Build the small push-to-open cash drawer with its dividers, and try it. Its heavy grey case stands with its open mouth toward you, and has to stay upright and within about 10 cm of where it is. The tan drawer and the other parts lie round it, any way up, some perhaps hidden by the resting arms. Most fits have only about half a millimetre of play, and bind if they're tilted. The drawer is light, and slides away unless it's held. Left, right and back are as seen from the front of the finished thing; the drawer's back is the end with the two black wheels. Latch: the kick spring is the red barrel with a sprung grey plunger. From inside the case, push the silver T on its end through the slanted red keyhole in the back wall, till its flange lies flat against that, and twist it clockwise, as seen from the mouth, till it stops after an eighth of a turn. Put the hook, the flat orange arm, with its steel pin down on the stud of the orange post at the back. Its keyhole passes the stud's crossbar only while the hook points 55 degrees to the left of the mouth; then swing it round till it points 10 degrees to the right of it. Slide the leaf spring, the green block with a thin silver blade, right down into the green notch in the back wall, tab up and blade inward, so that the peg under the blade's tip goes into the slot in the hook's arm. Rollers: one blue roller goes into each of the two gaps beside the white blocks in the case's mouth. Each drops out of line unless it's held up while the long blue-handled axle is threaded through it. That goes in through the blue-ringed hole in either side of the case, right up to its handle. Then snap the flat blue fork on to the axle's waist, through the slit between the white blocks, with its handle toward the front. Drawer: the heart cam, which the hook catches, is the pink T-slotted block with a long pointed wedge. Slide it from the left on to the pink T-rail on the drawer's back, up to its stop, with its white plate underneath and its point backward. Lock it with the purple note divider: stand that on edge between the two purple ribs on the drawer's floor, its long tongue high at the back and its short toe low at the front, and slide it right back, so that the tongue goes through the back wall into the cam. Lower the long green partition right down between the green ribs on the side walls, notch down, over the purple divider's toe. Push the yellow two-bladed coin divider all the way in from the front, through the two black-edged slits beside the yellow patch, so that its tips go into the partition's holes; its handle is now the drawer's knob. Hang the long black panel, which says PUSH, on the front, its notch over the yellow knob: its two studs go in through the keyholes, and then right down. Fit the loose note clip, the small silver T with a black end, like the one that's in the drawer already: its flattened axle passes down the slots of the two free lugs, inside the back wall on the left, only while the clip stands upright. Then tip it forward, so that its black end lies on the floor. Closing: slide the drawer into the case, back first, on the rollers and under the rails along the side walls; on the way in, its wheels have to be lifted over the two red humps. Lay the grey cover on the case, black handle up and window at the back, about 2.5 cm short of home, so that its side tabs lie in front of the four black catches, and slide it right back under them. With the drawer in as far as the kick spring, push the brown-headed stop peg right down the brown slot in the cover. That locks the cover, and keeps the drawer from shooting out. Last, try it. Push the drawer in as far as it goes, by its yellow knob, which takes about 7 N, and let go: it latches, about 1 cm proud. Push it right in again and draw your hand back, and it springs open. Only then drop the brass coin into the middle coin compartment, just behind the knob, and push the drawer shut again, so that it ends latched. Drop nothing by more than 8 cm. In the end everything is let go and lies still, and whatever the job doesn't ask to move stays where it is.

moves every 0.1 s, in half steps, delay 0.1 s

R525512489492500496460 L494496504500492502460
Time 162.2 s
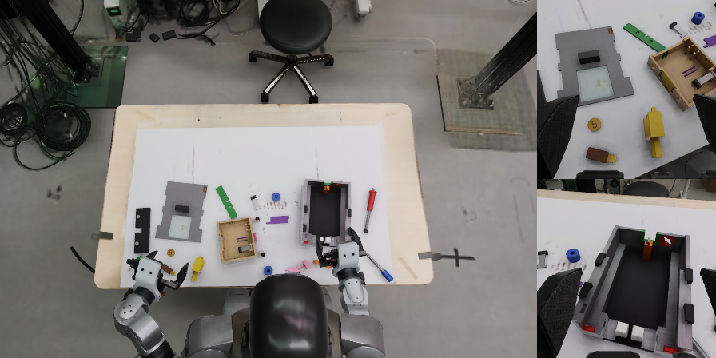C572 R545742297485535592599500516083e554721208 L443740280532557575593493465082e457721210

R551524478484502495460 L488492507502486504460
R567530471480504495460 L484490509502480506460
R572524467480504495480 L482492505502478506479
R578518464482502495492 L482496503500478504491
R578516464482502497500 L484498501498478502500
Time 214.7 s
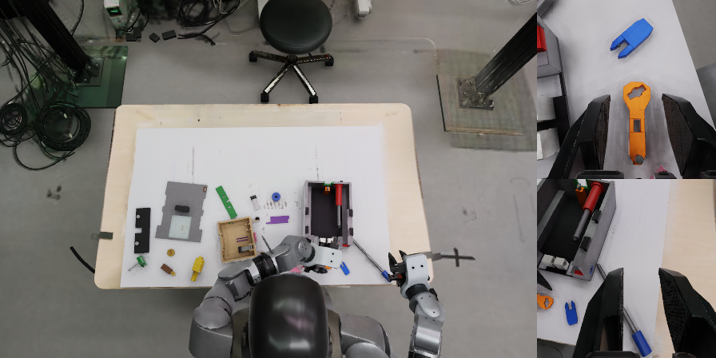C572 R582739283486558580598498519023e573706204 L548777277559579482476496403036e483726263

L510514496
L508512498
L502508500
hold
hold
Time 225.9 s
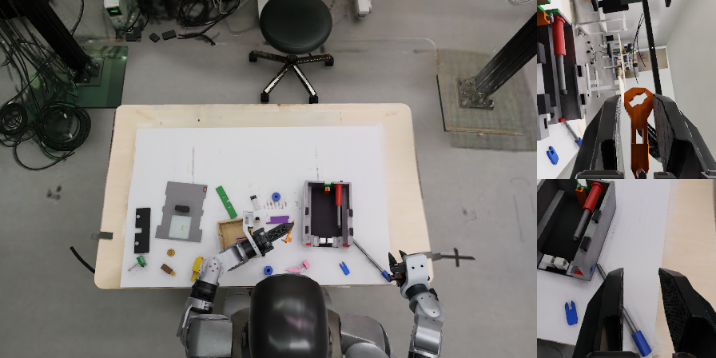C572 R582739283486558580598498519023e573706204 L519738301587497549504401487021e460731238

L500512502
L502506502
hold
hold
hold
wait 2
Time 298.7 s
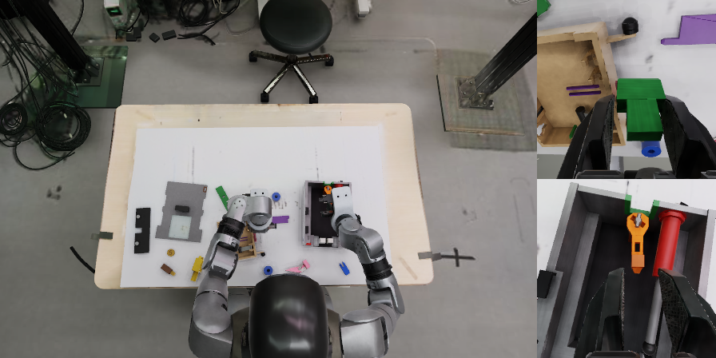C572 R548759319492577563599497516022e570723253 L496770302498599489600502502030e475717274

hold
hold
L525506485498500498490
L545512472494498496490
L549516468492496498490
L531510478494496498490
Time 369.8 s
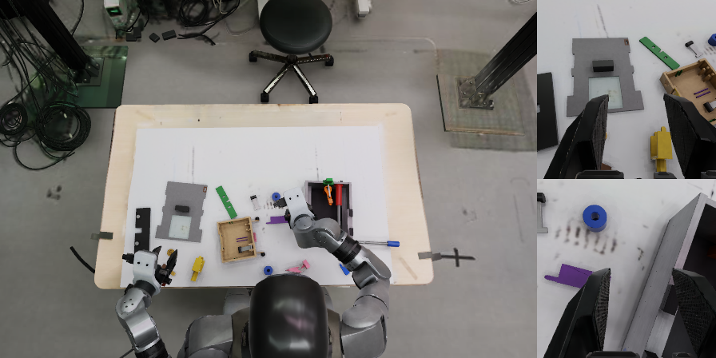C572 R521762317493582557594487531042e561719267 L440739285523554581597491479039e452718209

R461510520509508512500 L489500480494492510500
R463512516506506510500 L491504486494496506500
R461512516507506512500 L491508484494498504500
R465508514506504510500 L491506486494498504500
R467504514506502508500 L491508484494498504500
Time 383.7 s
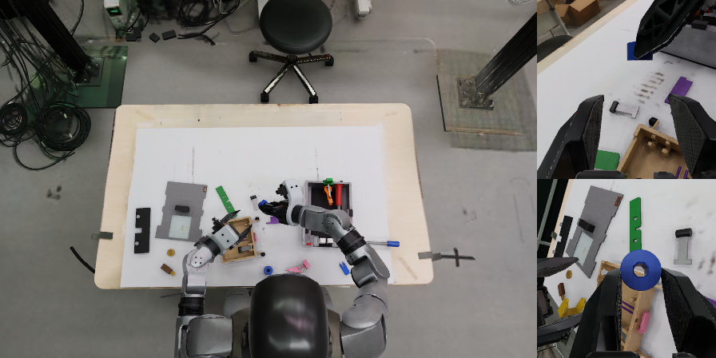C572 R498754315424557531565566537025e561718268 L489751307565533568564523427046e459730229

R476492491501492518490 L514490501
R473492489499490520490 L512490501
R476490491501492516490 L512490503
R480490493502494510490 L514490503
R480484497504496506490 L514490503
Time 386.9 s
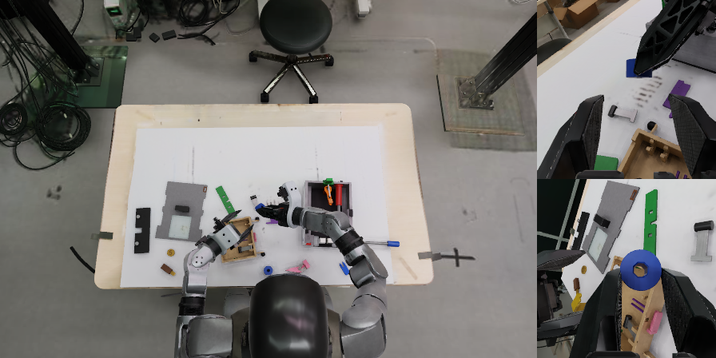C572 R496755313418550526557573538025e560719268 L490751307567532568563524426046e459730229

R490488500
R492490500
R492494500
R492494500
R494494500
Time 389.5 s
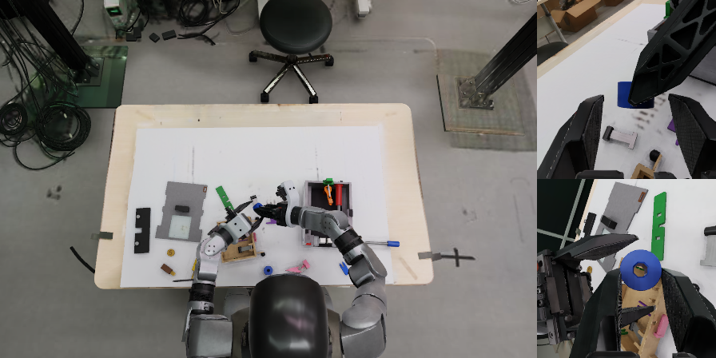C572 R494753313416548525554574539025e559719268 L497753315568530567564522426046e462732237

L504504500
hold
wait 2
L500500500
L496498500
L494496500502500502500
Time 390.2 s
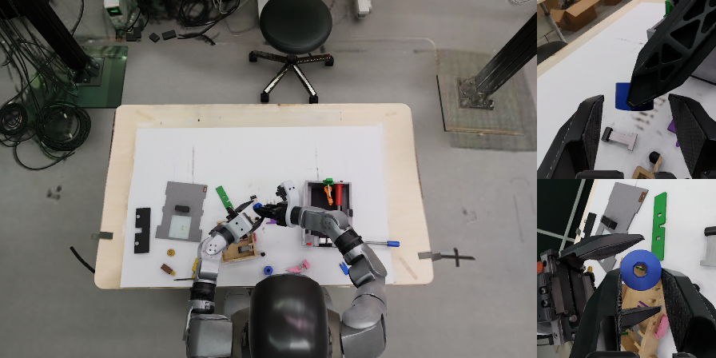C572 R494753313416548525554574539025e559719268 L498754315568530567563522426046e463732237

L494492500
L494494500
L496498498
L496502498
L496502498
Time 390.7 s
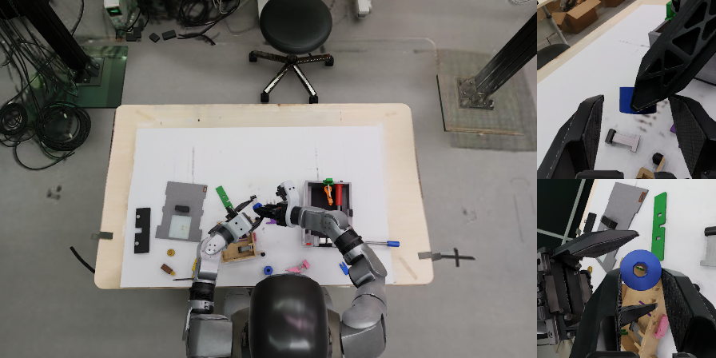C572 R494753313416548525554574539025e559719268 L497753315568530567563523426046e462732237

L496502498
L496502498
L496502498
L496502498
L496502498
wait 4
L500500500502500500460
L500500500500500500460
L500500500500500500467
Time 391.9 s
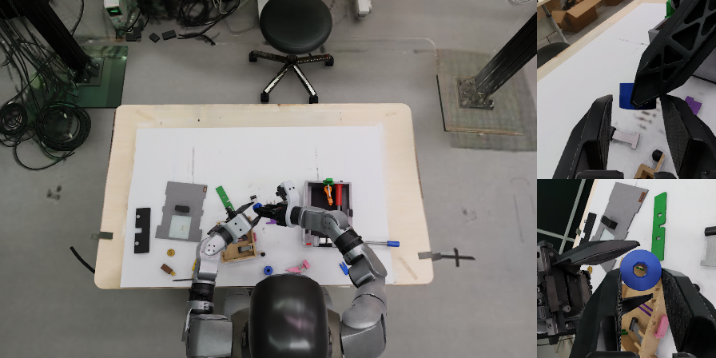C572 R494753313416548526554574539025e559719268 L497753315568530567563524426030e462732237

L500500502500500500473
L500500502500500500473
L500500502500500500473
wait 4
R500500500500500498514
R500500500500500500509
R500500500500500500506 L500498500500498500475
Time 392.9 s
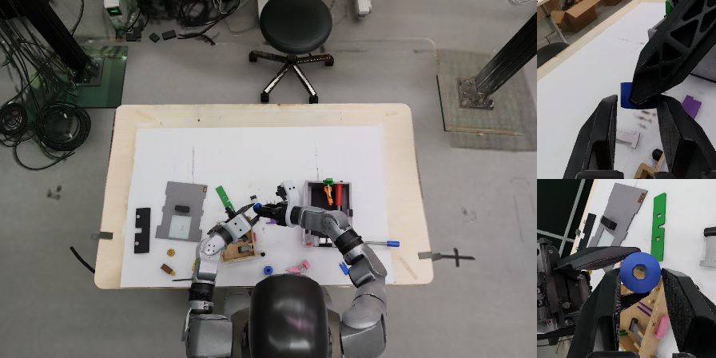C572 R494753313416548526554574539031e559719268 L497753315568531567563524426025e462732237

L502498500502500500475
L502498500502500500475
hold
hold
hold
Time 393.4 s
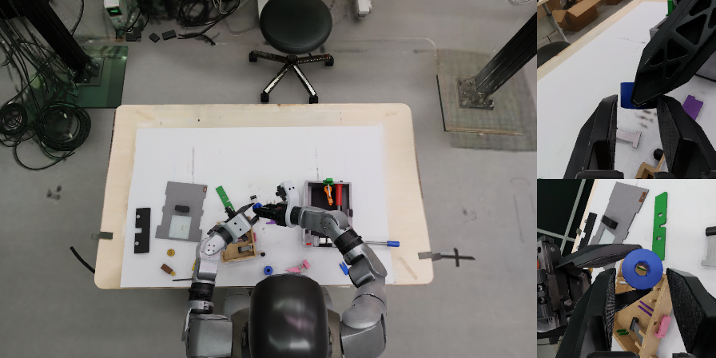C572 R494753313416548525554574539034e560719268 L497753315567531568563524426025e462732237

R510496498
R516492495
R518488493
R512490495
R510490498
R512490497
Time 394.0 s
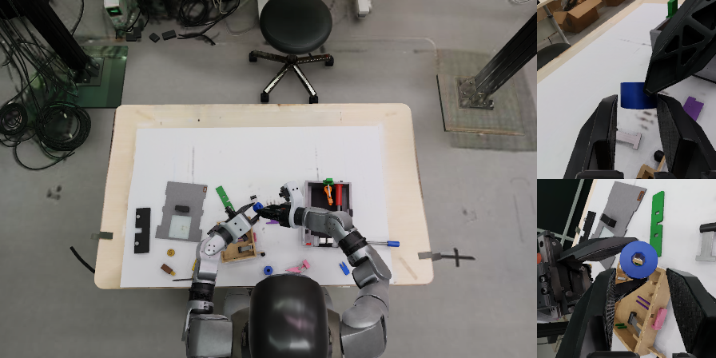C572 R497752312416548526555574540034e562718267 L497753315567530568563524426025e462732237

R516490495
R516488495
R512490495
R508492498
R504496500
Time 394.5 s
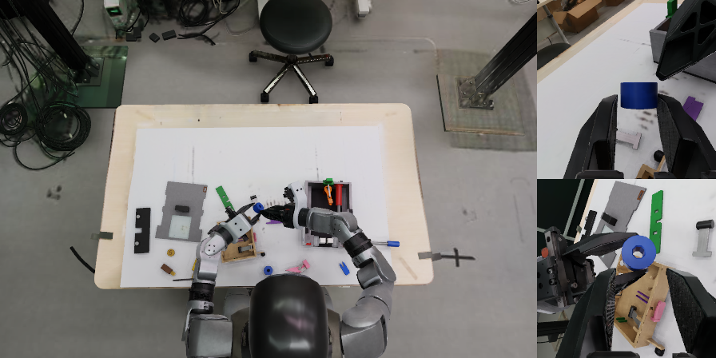C572 R499751312416548525555574540034e564718266 L497753315567530568563524426025e462732237

R504498500
hold
hold
R504498502
R504498502
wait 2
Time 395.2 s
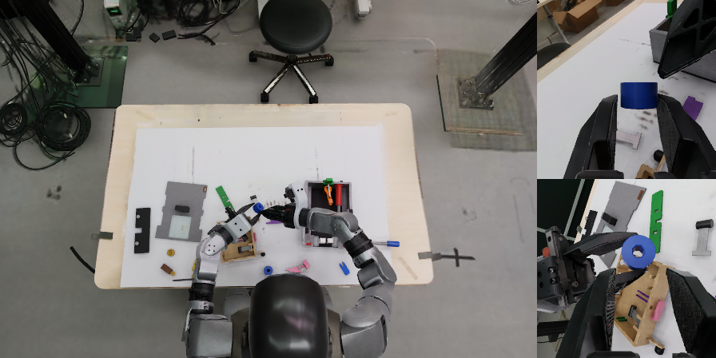C572 R500751312416548526555574540034e564718266 L497753315567530568563524426025e462732237

L500476500
L500452500
L498434500
L496430502
R502508498 L500444504
R506516498500500494500 L506456506508502496490
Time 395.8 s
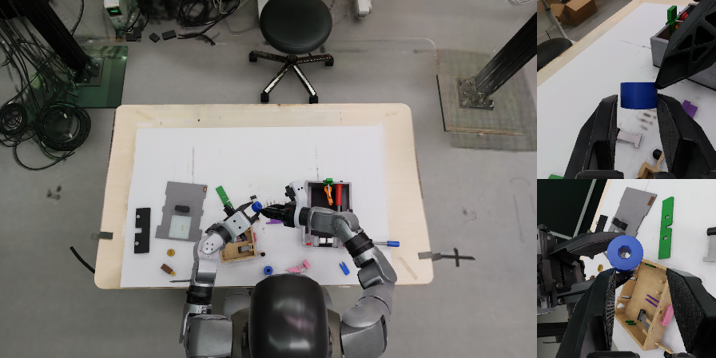C572 R498747312413543525550576541034e565718266 L496747314566535567564522426025e461731236

R510522498498502492500 L508464506512504493490
R510522498498502492500 L510466506512504493490
R510524498498502490500 L510466506512504495490
R510524498498502490500 L510468506512504495490
R510524498498502490500 L510468506512504495490
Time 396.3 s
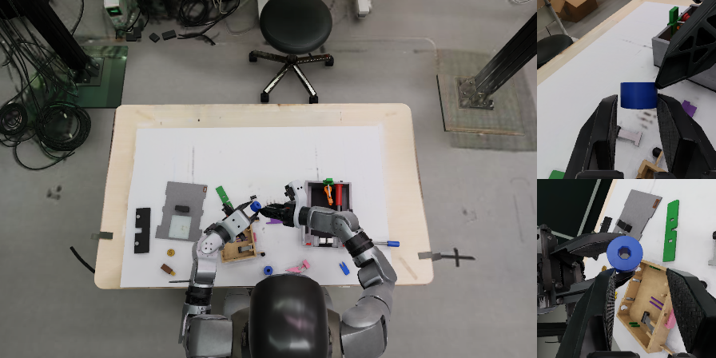C572 R498746312413542525549577541034e565718266 L495746314565536567564521426025e461731236

R512524497498502490500 L510468506514504495490
R512524497498502490500 L510468506514504495490
R510524498498502490500 L510468506512504495490
R512526497498502490500 L510468506512504495490
R512526497498502490500 L510468506512504495490
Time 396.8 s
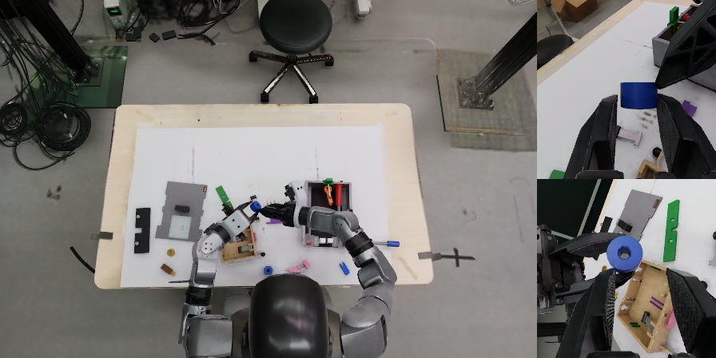C572 R498746312413542525549577541034e565718266 L495746314565536567565521426025e460731236

R512526497498502490500 L512468507512504495490
R512526497498502490500 L510468506512504495490
R512526497496502490500 L502470504512502493490e498500502
R512526497496502490500 L482476499508494492490e493498488
R512524497498502490500 L449486490501484488490e485492471
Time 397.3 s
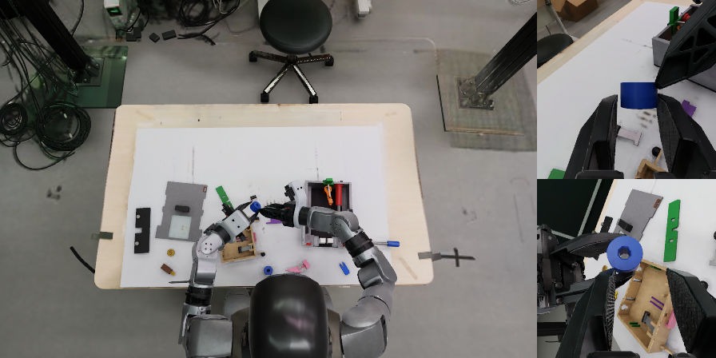C572 R497746311412541524548577542034e565718266 L495746313565535567565519427025e459730233

R514524501498504490500 L413494482493470486490e476486453
R510512502500502494500 L382504470487460487490e469478439
R494494500 L366514452477454485490e468468425
R494494500 L355504441479450487490e466456422
R494492500 L353492433480450491490e466444420
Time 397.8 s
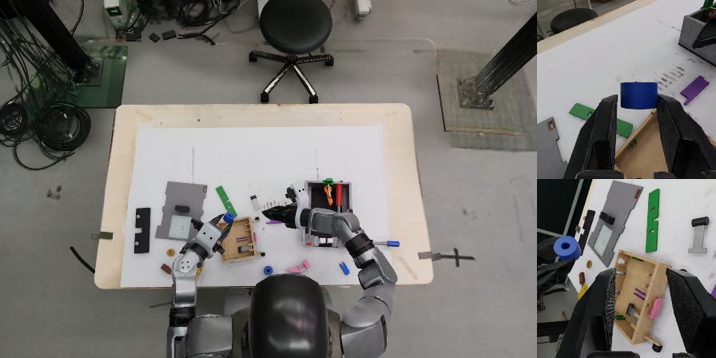C572 R501751311417549526555574539034e565718266 L474748305550538578582507444025e455726223

R492490500 L360482429482452495490e468434423
R492490500 L373470432484456499490e471428433
R492490500 L391460435484460501490e475424441
R492490500 L409458442484468503490e478424453
R492490500 L428458453488474503490e482428463
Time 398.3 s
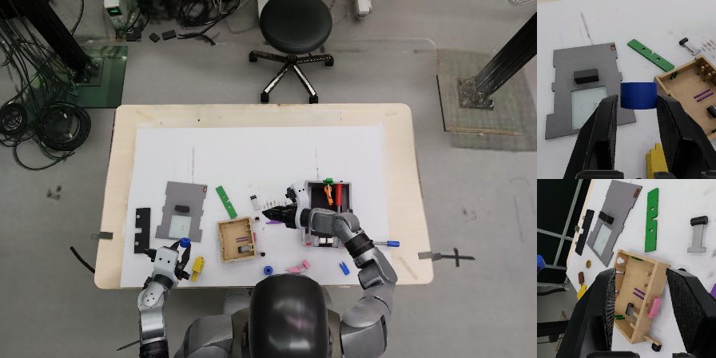C572 R501752311417549526555574539034e565718266 L446745287523553582597497475025e448710206

R494490502 L444460465490480502490e485438475
R494492502 L457468474492484502490e489452482
R496494502 L469476485494490502490e494468490
R496496500 L478486493498494504490e496484496
R496496500 L482494497500494504490
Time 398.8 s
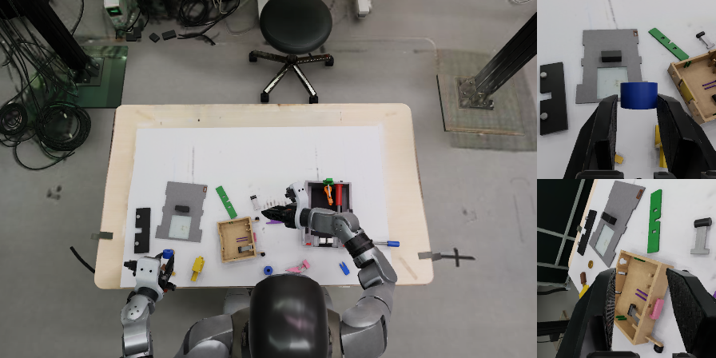C572 R500751311416548525554574539034e565718266 L440740282517557580598496483025e446701201

R496496500 L484496497500496504490
R496496500 L484496497
R496496500 L484498497
R498496502 L484498497
L484498497498496504490
L484498497498496504490
L484498497
L484498497
L484498497
L484498497
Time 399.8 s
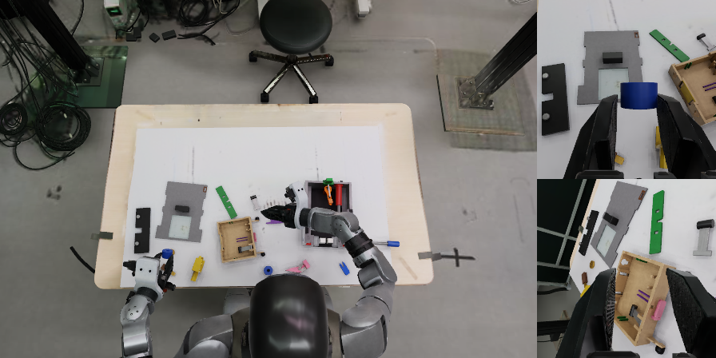C572 R500750311416548525554574540034e565718266 L439739282516557581598496483025e446700201

L486500495
L492500496
L496500498
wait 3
R524496495502504498500 L487476513500506492490
R548490490504508498500 L477452527499514484490
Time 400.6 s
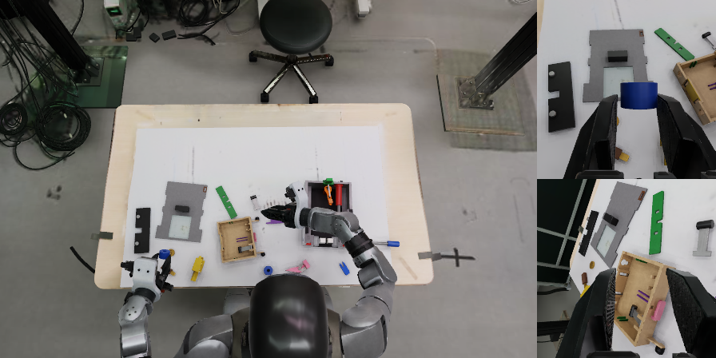C572 R500750312416548526554574540034e565718265 L438739282515558580599497484025e445699202

R551486486504508498500 L475444531499514482490
R557490487506514496500 L506458532499516482490
R568498489508518492500 L536472532497520482490
R574498490512522491500 L552482534497522482490
R574496490514522489500 L561488529495522486490
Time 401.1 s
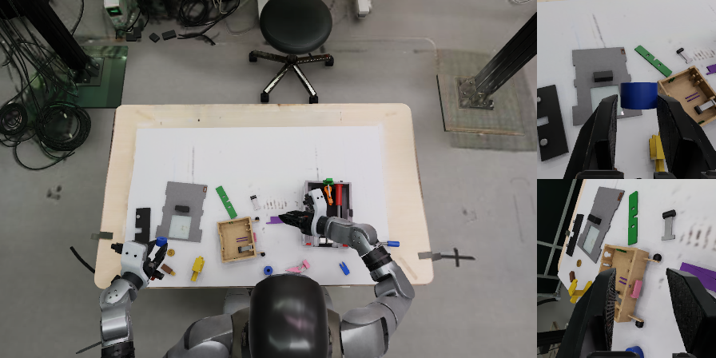C572 R514751308421551535562570536034e574717257 L439730289533556576594486470025e437696210

R578496490513522487500 L571494525493524488490
R576498490513520487500 L575494522496526492490
R578496488515520485500 L579494518496526492490
R581496484515520481500 L581494516496526494490
R577496482513518481500 L579496514496526496490
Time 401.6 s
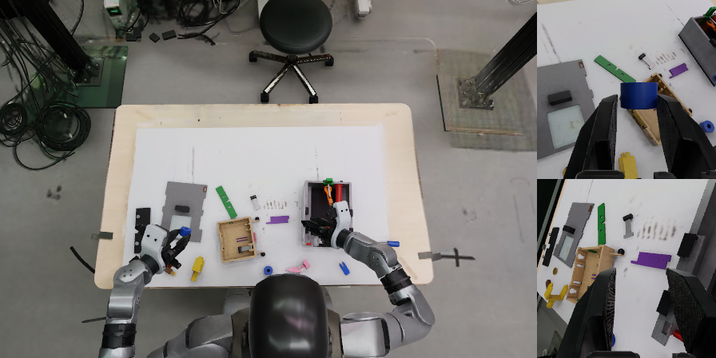C572 R530751305432554550572562530034e582714244 L455728294550556566586479453025e433695218

R577494482515516479500 L579496510496526498490
R581492480515516477500 L582496506496526500490
R579490480515514477500 L580498504496526500490
R577486478515514477500 L580502500498526502490
R579486476515514475500 L582506496498526504490
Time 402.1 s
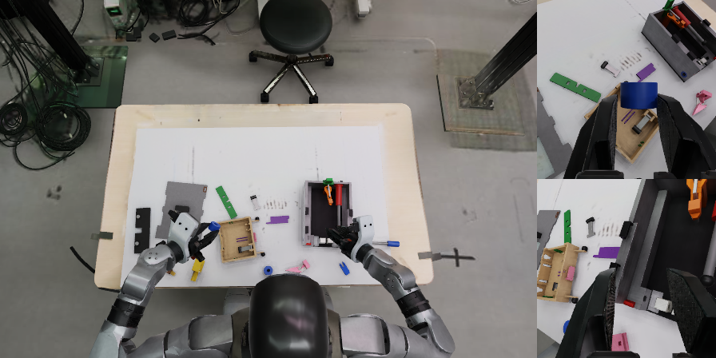C572 R546750300447557563583549525034e587707232 L472727297562558553575478437025e430692229

R577484474515512473500 L580506494498526504490
R575478474515510471500 L580510490496526504490
R577478470515508469500 L580514488496526506490
R573476473513506469500 L575520482494526508490
R571474471512504467500 L573530478495526512490
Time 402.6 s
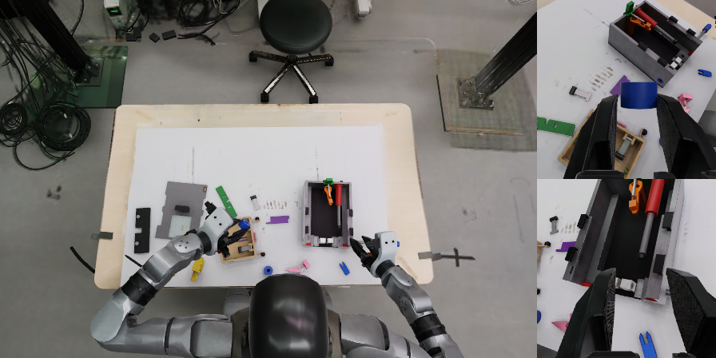C572 R562748292464560572593532520034e588697220 L491726297570558541560484422025e430691243

R573472469512504465500 L573536478495528516490
R565474469512502467500 L563532481499526516490
R563472469512500467500 L559534485503524520490
R562470465510500465500 L560534489505524522490
R558474465506500468500 L562526493507524518490
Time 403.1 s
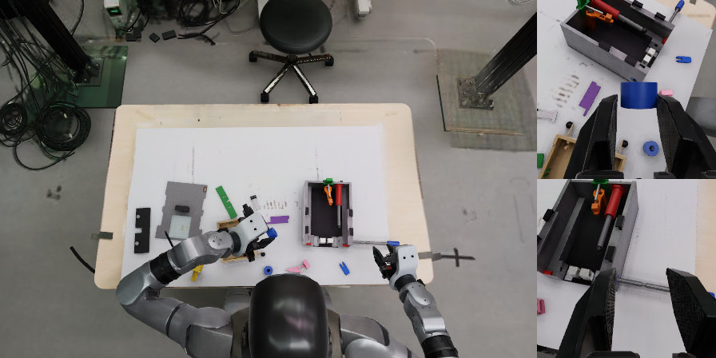C572 R576742286479559578598511519034e586690212 L508731292572565525543487411025e437702259

R537482480505498478500 L554536495509522522490
R518494489501498488500 L556540499511522523490
R510504490498500494500 L554536503513520521490
R511506487496502494500 L552540508515520521490
R509508488494502494500 L555542509517520523490
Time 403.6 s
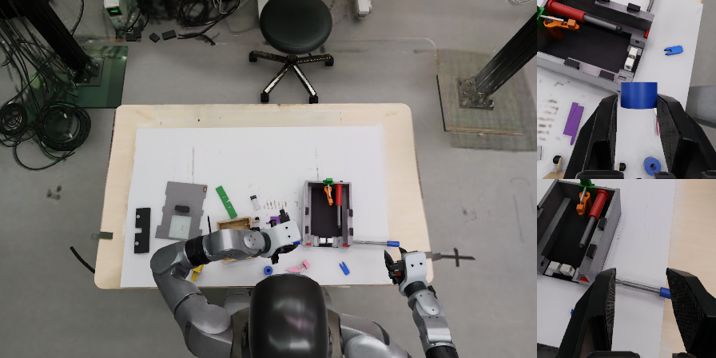C572 R580738284484557581598500520034e584687208 L523738289567572516527496404025e451707272

R509508488494502494500 L553538510517520521490
R509508488494500496500 L551542514517516521490
R509508488494500496500 L555546517517516519490
R509510488494500494500 L559544517517516517490
R509510488494502494500 L557544523519514515490
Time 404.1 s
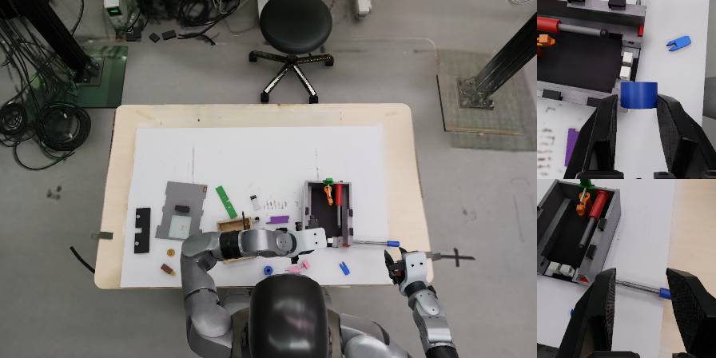C572 R580738284484556581598500520034e584687208 L535748289559580513512507401025e466709278

R509510488494502494500 L559546525521514515490
R507508488494500496500 L559542525521514513490
R507510488494500496500 L551540526521512513490
R507510488494500496500 L543534528519510513490
R509510488494502494500 L539524524516510509490
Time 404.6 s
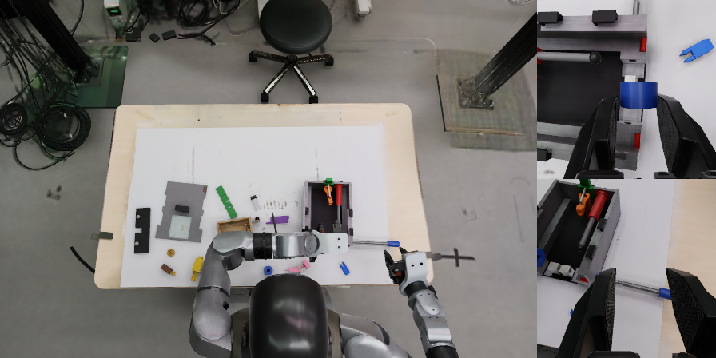C572 R580738284484556581598500520034e584687208 L547759291552584515502516401025e481709279

R509510488494502494500 L529520527516508509490
R507510488494500496500 L525514521514508505490
R507510486494500496500 L521502517512506503490
R507510486494500496500 L511502518510504502490
R509510488494502494500 L509502514508504502490
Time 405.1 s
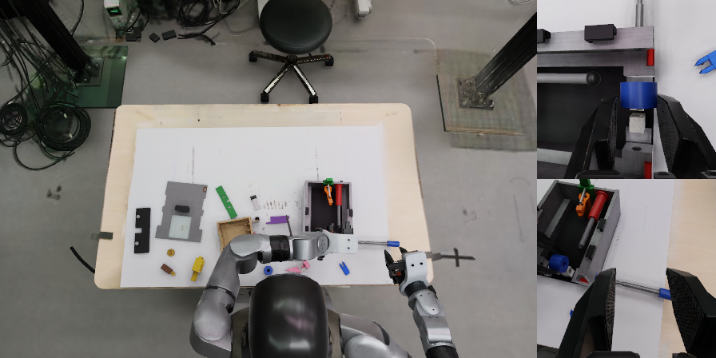C572 R580738284484556581598500520034e584687208 L552765293548586517498521402025e489709277

R509510488494502494500 L509504512508504500490
R509510486494502496500 L508504508508504500490
R507510486494500496500 L508504508508504500490
R507510486494500496500 L508504508508506502490
R509510488494500496500 L508504510508506502490
